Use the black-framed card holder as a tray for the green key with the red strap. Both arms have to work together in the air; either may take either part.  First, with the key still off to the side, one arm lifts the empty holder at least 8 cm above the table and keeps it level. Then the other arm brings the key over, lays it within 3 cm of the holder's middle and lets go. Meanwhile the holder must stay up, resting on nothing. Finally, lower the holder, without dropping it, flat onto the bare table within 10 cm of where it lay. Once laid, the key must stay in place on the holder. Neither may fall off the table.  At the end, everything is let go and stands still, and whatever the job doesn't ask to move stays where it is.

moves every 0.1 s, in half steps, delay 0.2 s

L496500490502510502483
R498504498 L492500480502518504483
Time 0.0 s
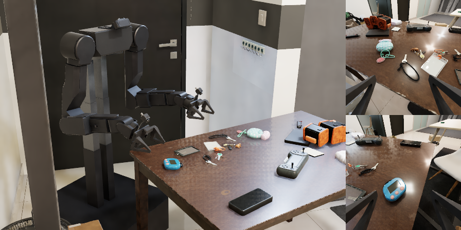C521 R480683641578538450445502417099e374679698 L542682732577535447443499418099e449679809

R498504498 L492498474504528502491
L490494462504536502500
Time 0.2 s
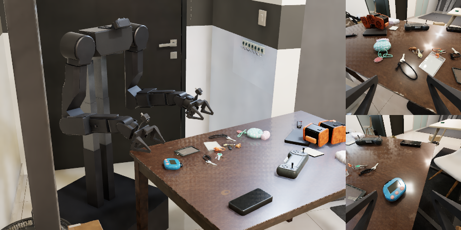C521 R480683641578538450445502417099e374679698 L541682731574537444440499420086e450679810

L492494458508538502500
L494500460508536504500
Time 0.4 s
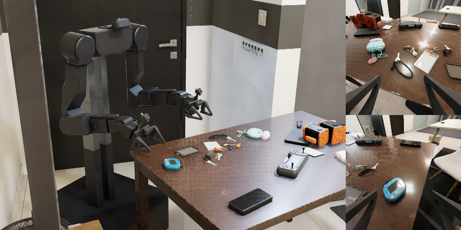C521 R480683641578538450445502417099e374679698 L539682728567538436431499428081e453678813

L492502460508536504500
L492504460508536504500
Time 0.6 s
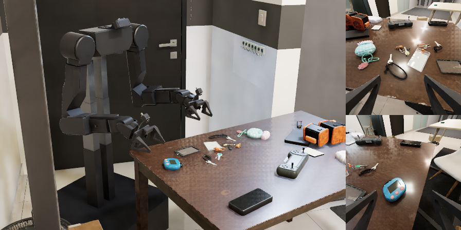C521 R480683641578538450445502417099e374679698 L537681723554541427420499440081e460677816

L490504458508538502500
L492506460510538502500
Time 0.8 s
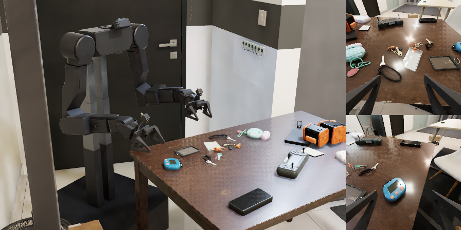C521 R480683641578538450445502417099e374679698 L535681719543544421413499452081e467675817

L492508460510536502500
L494508460510536502500
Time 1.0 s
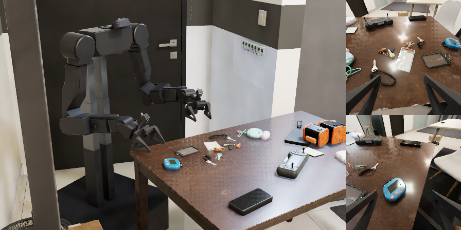C521 R480683641578538450445502417099e374679698 L533681715531546417406499465081e473673817

L490508460510536502500
L494510460512536500500
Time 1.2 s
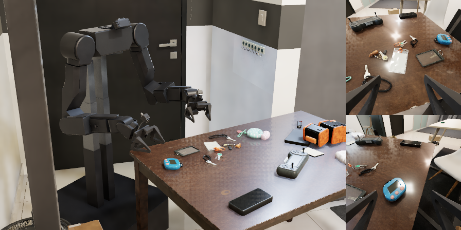C521 R480683641578538450445502417099e374679698 L531681711519549415403499478081e480671816

L492512460510536500500
L494512460510534500500
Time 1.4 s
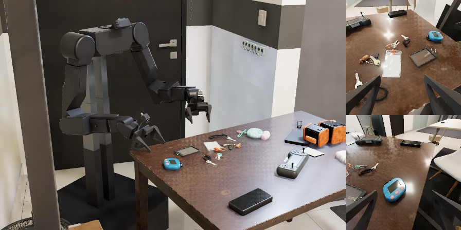C521 R480683641578538450445502417099e374679698 L529682707508551415400500491081e487668813

L494514464512534500500
L494514464512536500500
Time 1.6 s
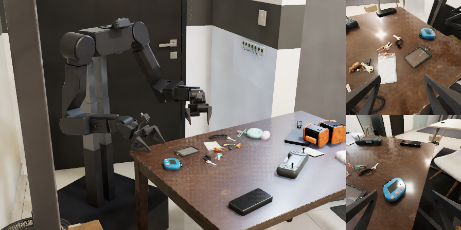C521 R480683641578538450445502417099e374679698 L528682703497554416400501504081e493666810

L496512462510536500500
L498516462512534498500
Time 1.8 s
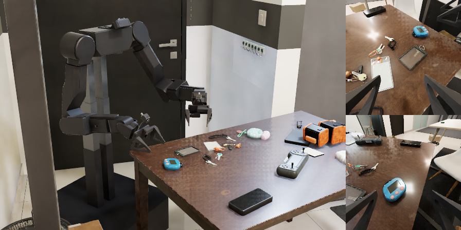C521 R480683641578538450445502417099e374679698 L525683699485556419402501519081e499662806

L492516460512534498500
L486514456510536500500
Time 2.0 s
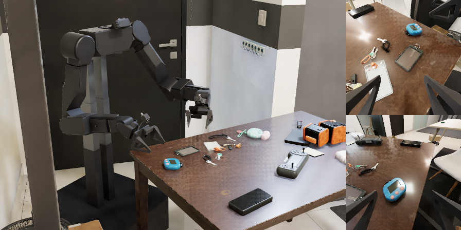C521 R480683641578538450445502417099e374679698 L525684697476560424405502531081e505659801

L484514454508536500500
L492518458510534498500
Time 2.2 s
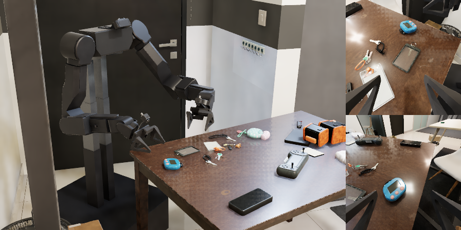C521 R480683641578538450445502417099e374679698 L524685694469562428409501541081e509655796

L492520462510534498500
L492518464508530498500
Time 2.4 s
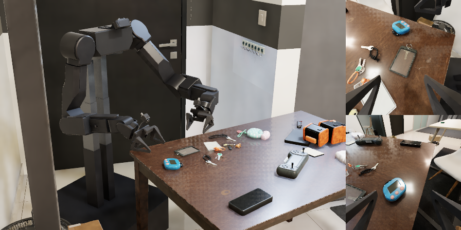C521 R480683641578538450445502417099e374679698 L522686691460564434415501553081e513651788

L494508472506518500500e533444446
L496512482506516498500e532442458
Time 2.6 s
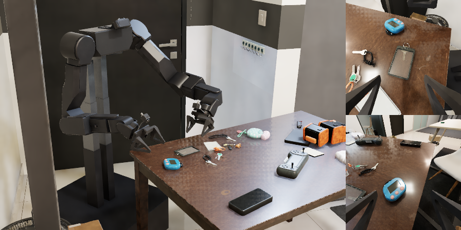C521 R480683641578538450445502417099e374679698 L521689687452567443424501565081e517646779

L500520496508520494500
L506516494508516496500
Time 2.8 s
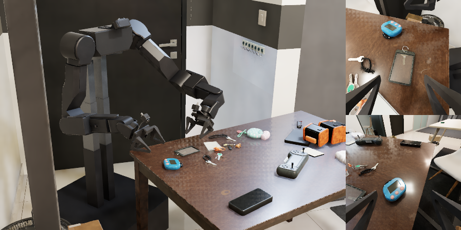C521 R480683641578538450445502417099e374679698 L518689684448566446429501570081e520641775

L498508486504516498500
L492502486502512498500
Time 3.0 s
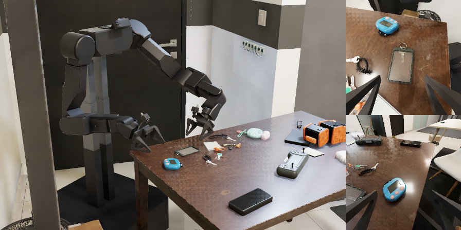C521 R480683641578538450445502417099e374679698 L520691685447568450431500573081e522637772

L500508492504510496500e512458466
L502514496504512496500e512450460
